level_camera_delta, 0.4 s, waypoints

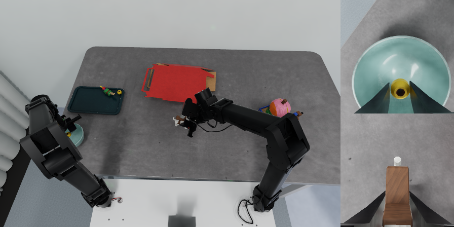R 49 797 451, -61 78 18, 29 0 96, 24. L -449 801 395, -10 99 13, 79 0 61, 21. Camera 872, -1 85 53, 100 1 0

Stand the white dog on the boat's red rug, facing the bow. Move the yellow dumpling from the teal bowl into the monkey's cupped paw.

R551493471500508499487 L537470503500512500489
